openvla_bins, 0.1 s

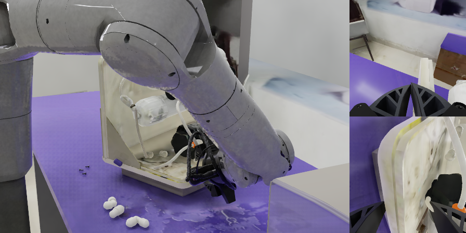R 68 116 981, -32 20 93, -34 -94 9, 49. L 41 -214 1239, 51 36 78, 77 20 -60, 10. Camera 468, 1 -95 -31

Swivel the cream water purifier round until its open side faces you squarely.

124 128 127 127 129 130 129 133 128 128 128 134 130 0
